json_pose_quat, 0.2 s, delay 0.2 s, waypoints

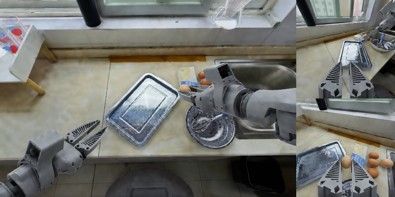R 593 -150 86, 58 31 -76, 44 -90 -2, 41. L 459 164 87, 69 -45 -57, -55 -84 0, 29. Base. Camera 322 4 560, 46 -1 -89, -2 -100 0
{"right": {"position": [0.593, -0.150, 0.086], "rotation": [0.090, -0.914, -0.207, -0.338], "gripper": 0.041}, "left": {"position": [0.459, 0.164, 0.087], "rotation": [0.133, 0.849, -0.254, 0.444], "gripper": 0.029}, "base": [0.000, 0.000, 0.000]}

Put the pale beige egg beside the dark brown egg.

{"right": {"position": [0.625, -0.256, 0.086], "rotation": [0.052, -0.943, -0.135, -0.301], "gripper": 0.037}, "left": {"position": [0.459, 0.165, 0.088], "rotation": [0.132, 0.849, -0.255, 0.445], "gripper": 0.030}, "base": [0.000, 0.000, -0.001]}
